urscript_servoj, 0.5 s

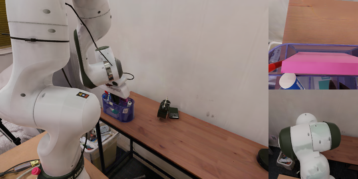R joints 29 9 -8 -150 -36 169 100, 426 187 93, 24 0 -97, 0 -100 0, 2. Camera -136 -374 616, 69 54 -48, 62 -79 0
servoj([0.4990, 0.1603, -0.1448, -2.6122, -0.6285, 2.9530, 1.7385])
rq_move(249)

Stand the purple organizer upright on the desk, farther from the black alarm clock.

servoj([0.4995, 0.1457, -0.1437, -2.6211, -0.6249, 2.9492, 1.7355])
rq_move(206)
